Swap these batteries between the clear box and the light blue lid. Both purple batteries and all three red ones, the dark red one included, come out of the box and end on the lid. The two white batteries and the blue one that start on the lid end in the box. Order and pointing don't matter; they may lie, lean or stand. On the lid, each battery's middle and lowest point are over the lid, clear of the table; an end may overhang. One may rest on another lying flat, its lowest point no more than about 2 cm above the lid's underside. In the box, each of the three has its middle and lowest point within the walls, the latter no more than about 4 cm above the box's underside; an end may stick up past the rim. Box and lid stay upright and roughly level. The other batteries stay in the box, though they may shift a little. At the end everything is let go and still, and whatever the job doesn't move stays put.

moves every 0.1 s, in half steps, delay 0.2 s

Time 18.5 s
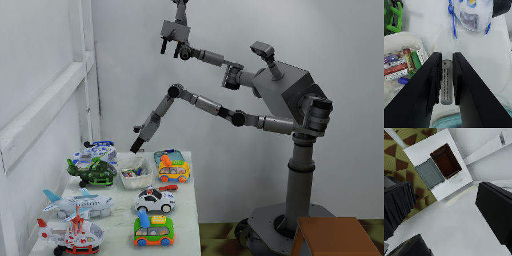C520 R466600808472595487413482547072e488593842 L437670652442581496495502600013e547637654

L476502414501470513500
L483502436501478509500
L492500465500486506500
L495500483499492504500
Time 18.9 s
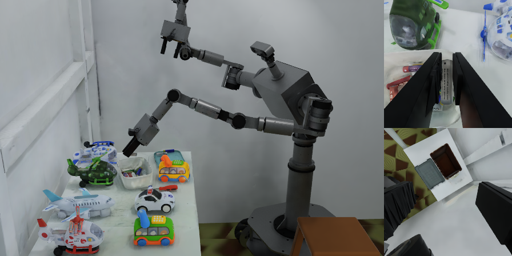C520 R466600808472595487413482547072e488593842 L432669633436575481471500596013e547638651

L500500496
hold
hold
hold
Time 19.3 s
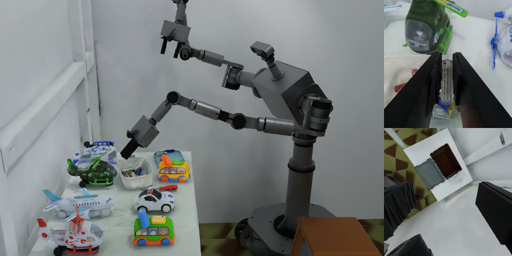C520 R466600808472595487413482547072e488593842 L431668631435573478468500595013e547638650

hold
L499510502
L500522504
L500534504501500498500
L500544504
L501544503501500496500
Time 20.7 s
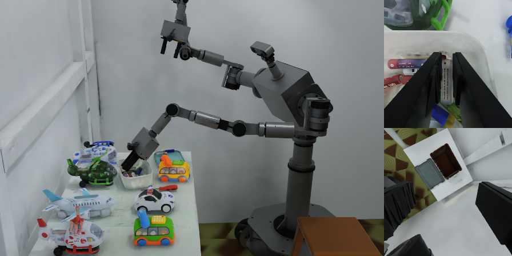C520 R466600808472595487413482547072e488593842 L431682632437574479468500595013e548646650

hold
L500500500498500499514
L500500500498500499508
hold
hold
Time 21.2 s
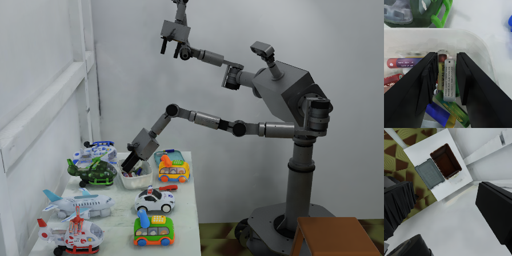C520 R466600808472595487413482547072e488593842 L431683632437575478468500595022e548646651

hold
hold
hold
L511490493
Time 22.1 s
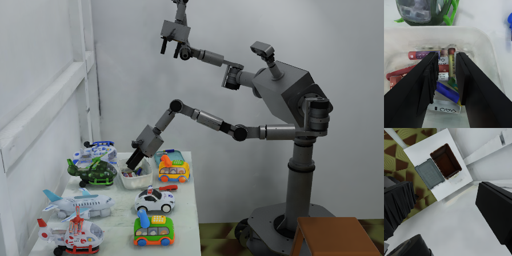C520 R466600808472595487413482547072e488593842 L440676627441578480469500595021e548649645

L550492450509500480500
L531500462509500482500
L518502481508500484500
L507500494504500489500
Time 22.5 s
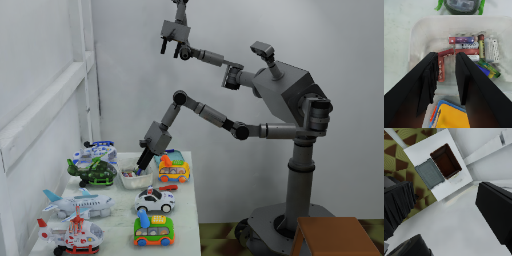C520 R466600808472595487413482547072e488593842 L450674617451586485469499595021e548644639

hold
hold
hold
hold
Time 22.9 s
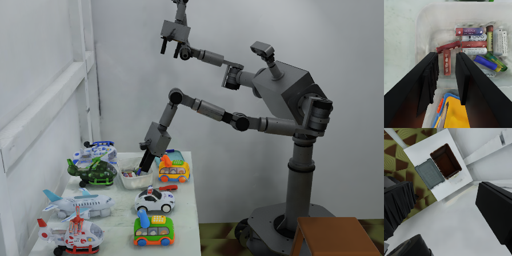C520 R466600808472595487413482547072e488593842 L452675615458590488468498595021e548635638

hold
hold
L496510499
L493520495
L493530495
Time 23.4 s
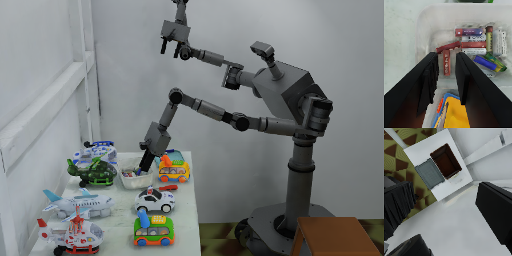C520 R466600808472595487413482547072e488593842 L452675615458590488468498595021e548635638

L491538497502498501500
L491540497
L492536497
L496528499
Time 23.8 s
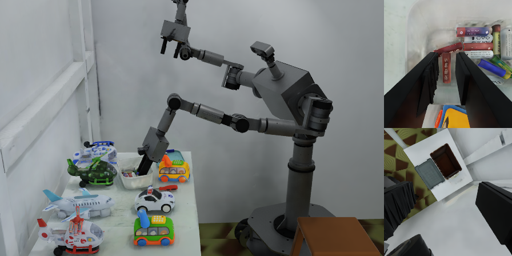C520 R466600808472595487413482547072e488593842 L450681614457589488468497595021e548637638

L498520499
L498514499
L500506500
hold
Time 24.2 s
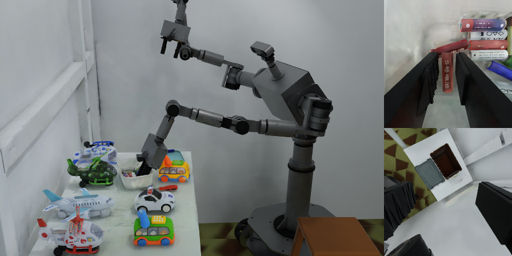C520 R466600808472595487413482547072e488593842 L449686614457590488468497595021e548639638

hold
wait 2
L500500500500498500488
L500500500500498500488
hold
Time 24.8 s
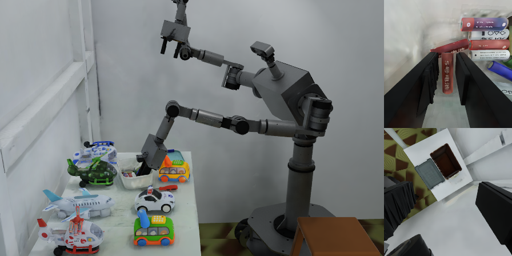C520 R466600808472595487413482547072e488593842 L449687614457590488468497595017e548639638

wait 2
L498488499499500502505
L498474499
L496446511499502504500
L494420521500502506500
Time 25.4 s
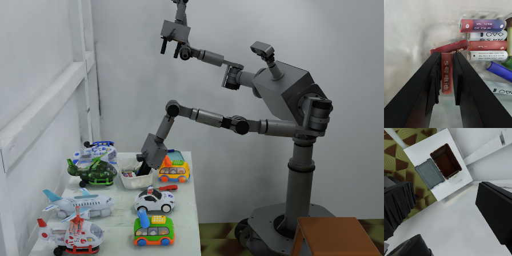C520 R466600808472595487413482547072e488593842 L449685614457589488467497594013e548638638

L491426552500504506500
L491438578499506504500
L497472606501508496500
L508500622503506492500
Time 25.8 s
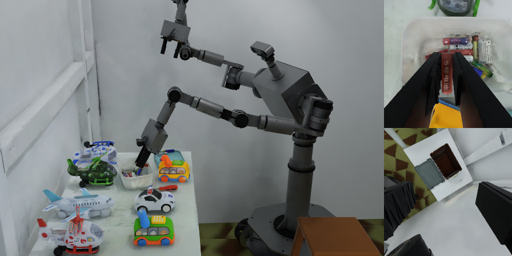C520 R466600808472595487413482547072e488593842 L447670624453588489471497596013e547632644

L539526619504506482500e496512556
L566546603504506472500
L587552581502504471500
L607556563501504473500
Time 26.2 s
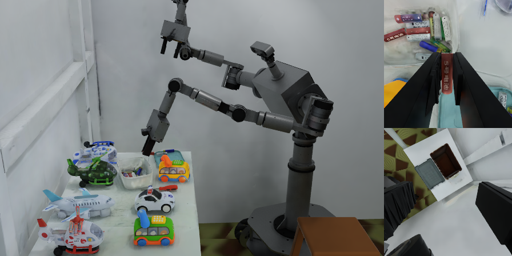C520 R466600808472595487413482547072e488593842 L453673646463593492474497597013e547633653

L593556543502504484500
L577548528503504492500
L549538516
L523528508
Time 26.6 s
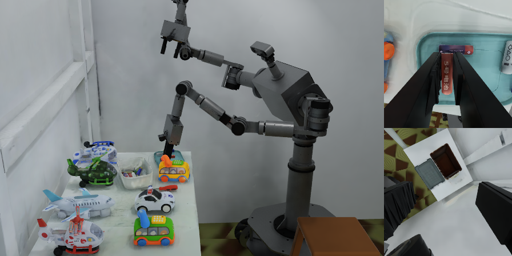C520 R466600808472595487413482547072e488593842 L474683658478597495477500597013e548649658

L511516504
L504508501
hold
hold
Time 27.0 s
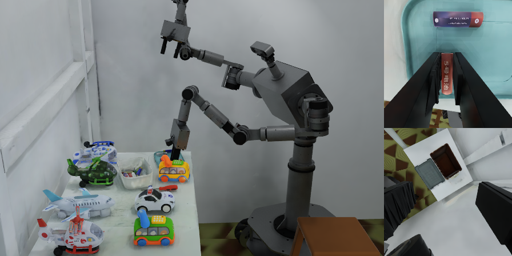C520 R466600808472595487413482547072e488593842 L479688660479598495477500597013e550658659

hold
hold
L500500500498500499540
L500500500501500498540
L499500502500500500522
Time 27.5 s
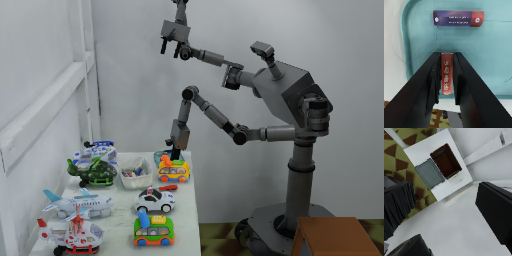C520 R466600808472595487413482547072e488593842 L480688660480598495477500597025e550658659

L500500500500500500506
hold
hold
hold
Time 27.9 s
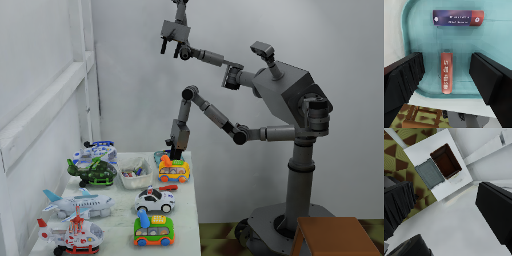C520 R466600808472595487413482547072e488593842 L480688660480598495477500597058e550657659

hold
L487486495
L473474492
L445444482497500508500
L420422473495498513500
L400430453494494521500
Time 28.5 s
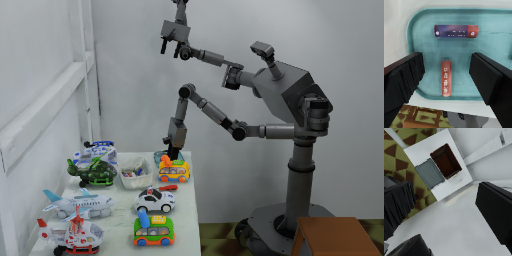C520 R466600808472595487413482547072e488593842 L475685659479598495477500597058e549651658

L391450437492494529500
L403472415491494531500
L414486398492492533500
L436498396492492527500
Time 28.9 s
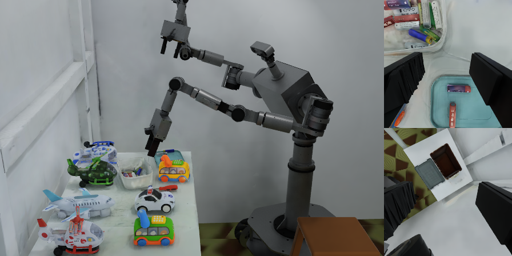C520 R466600808472595487413482547072e488593842 L450671645458590489474500596058e547633654

L456504401492492521500
L470508425492492523500
L480512450491494524500
L492518476493496519500
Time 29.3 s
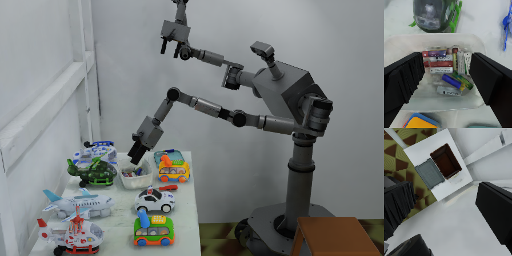C520 R466600808472595487413482547072e488593842 L438670624442579480467500595058e547639647

L501522492497496509500
L501510498
L502504501
hold
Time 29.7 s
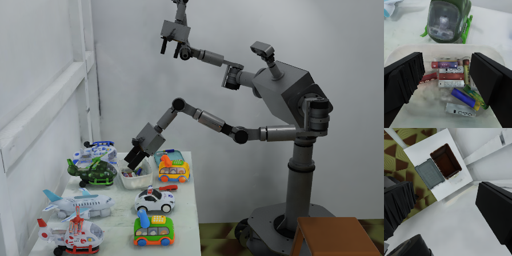C520 R466600808472595487413482547072e488593842 L437674622436573476466500594058e549652644

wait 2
L498508495
L495516492
L491526490
L489532490
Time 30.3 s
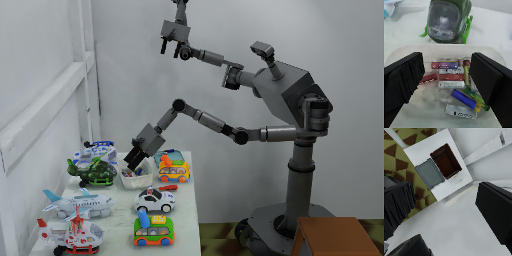C520 R466600808472595487413482547072e488593842 L437675621435572476465500594058e549652644

L491532490
L489530494
L492524497
L496518499
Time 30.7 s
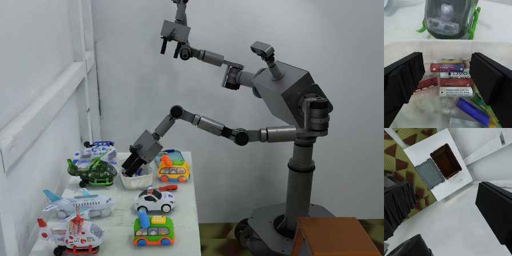C520 R466600808472595487413482547072e488593842 L434682619435572476466500594058e549653643

L496510499
L498504499
hold
hold
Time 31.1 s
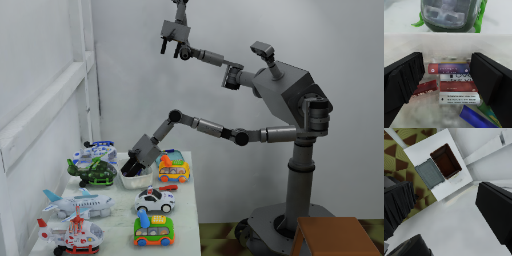C520 R466600808472595487413482547072e488593842 L433684619435572476465500594058e549653643

hold
hold
L500500500500500500486
L500500500500500500486
L500500500500500500495
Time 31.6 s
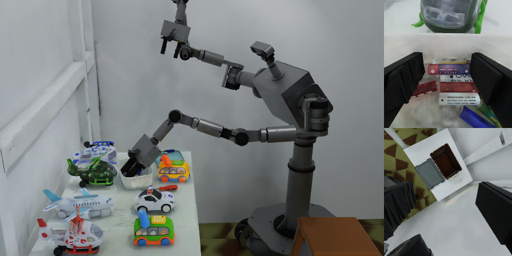C520 R466600808472595487413482547072e488593842 L433684619435572476465500594054e549653643

L501500498500500500495
hold
L510486512500500500506
L520470522
L540440549502502494500
L560418573505504487500
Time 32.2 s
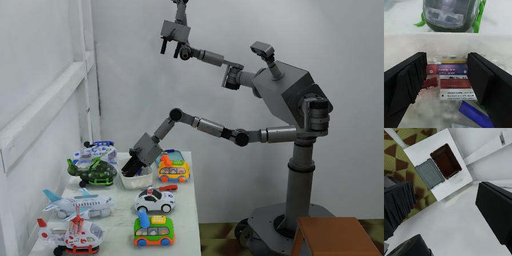C520 R466600808472595487413482547072e488593842 L435682620436573476465500594049e549653644

L571430590508506479500
L581454598508508473500
L580494602509510476500
L580534600509508476500
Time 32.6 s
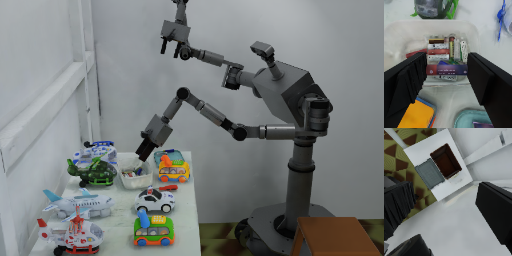C520 R466600808472595487413482547072e488593842 L450669636446582480467501595049e548650650

L571556586508508471500
L557562570508510471500
L536556541507508475500
L516550521508506477500
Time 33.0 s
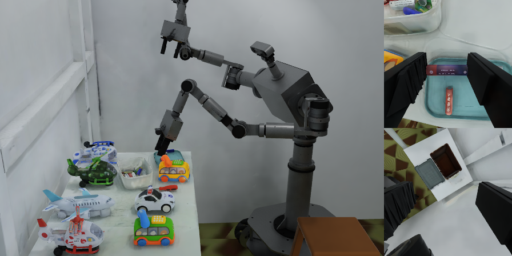C520 R466600808472595487413482547072e488593842 L466676656463592489475501597049e548651658

L506536507505502487500
L500522500
L500514500
L502508501
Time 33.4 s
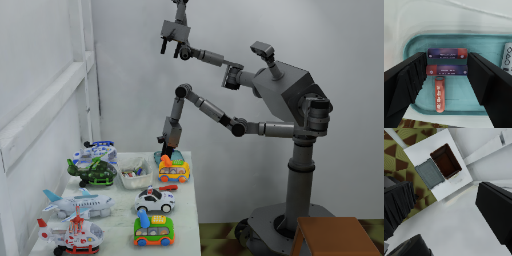C520 R466600808472595487413482547072e488593842 L470686660476597494477500597049e548650659

L502504501
hold
hold
hold
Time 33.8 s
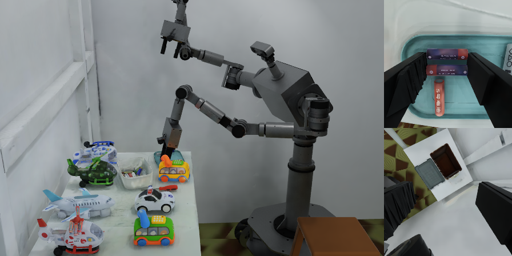C520 R466600808472595487413482547072e488593842 L470687660475597494478500597049e548651659

L501502498501500498514
L501502498501500498508
hold
hold
hold
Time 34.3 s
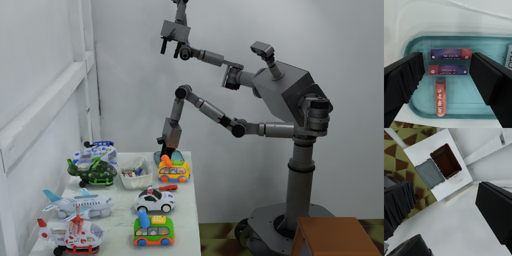C520 R466600808472595487413482547072e488593842 L469687660476597494477500597057e548650659

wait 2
L496486499
L492472497
L463440484500498504500
L438416471502496511500
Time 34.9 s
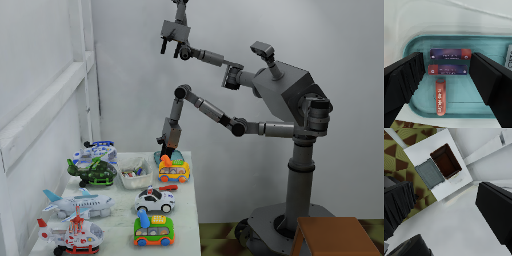C520 R466600808472595487413482547072e488593842 L469685660477597494477500597057e548644659

L423422438502494522500
L417446412503492531500
L434472390505492527500
L451496378505492521500
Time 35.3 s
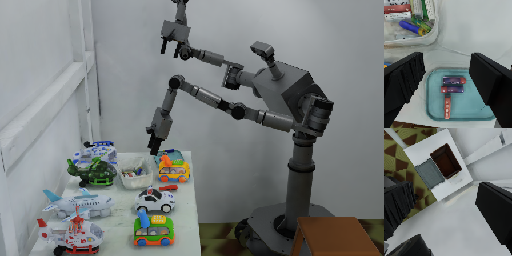C520 R466600808472595487413482547072e488593842 L453671648462592495474494596057e547630653

L459500379503490520500
L464500382503490520500
L477508411505490515500
L485510441507492511500
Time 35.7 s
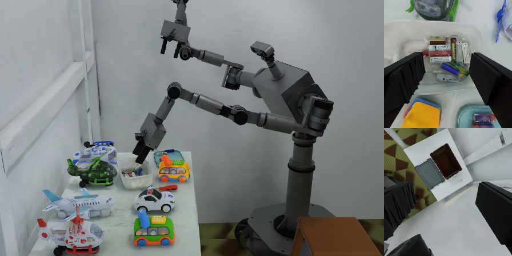C520 R466600808472595487413482547072e488593842 L444669626449586495470488595057e547631643

L493514472504494506500
L498512493502496505500
L499508497
L501506498
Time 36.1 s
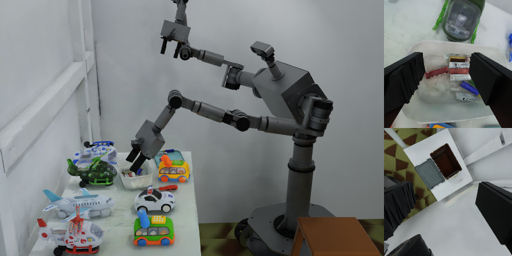C520 R466600808472595487413482547072e488593842 L441671614443582495466482592057e548635636

hold
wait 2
L497510501
L496518500
L496532499
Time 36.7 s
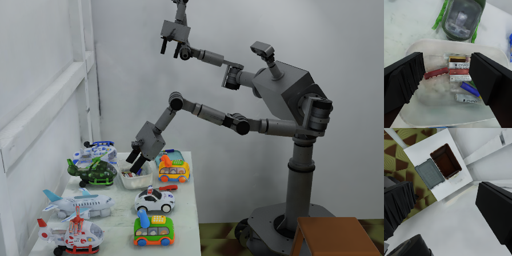C520 R466600808472595487413482547072e488593842 L440672615442581495466481592057e548639636

L494542498
L492542497e500508500
L495538496e500502500
L498530495
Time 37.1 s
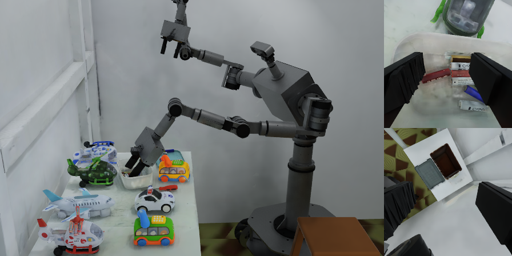C520 R466600808472595487413482547072e488593842 L439679614442581495466481592057e548641636

L497524497e499496502
L499514497
L501506498
Le497490501
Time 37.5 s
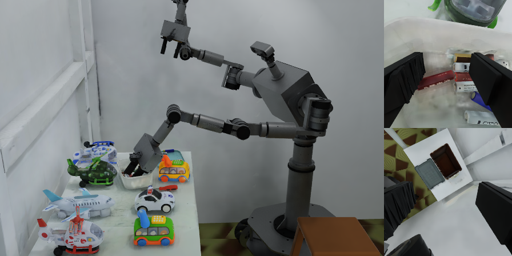C520 R466600808472595487413482547072e488593842 L438685614442581495466481592057e549643635

Le497490503
Le497490503
Le497490503
Le497490503
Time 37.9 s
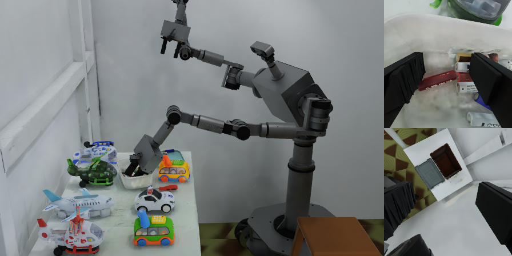C520 R466600808472595487413482547072e488593842 L438686614442581495466481592057e549643635

Le497490503
Le497490503
L502500501e500494500
L504500501e500498500
L504500501e499500502
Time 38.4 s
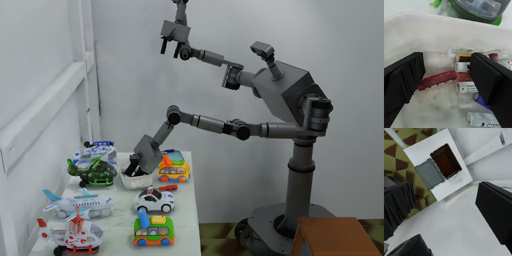C520 R466600808472595487413482547072e488593842 L438685614442581496466481592057e549644635

L503500503e499502502
L505500504
L505500504
L503500503e499500502
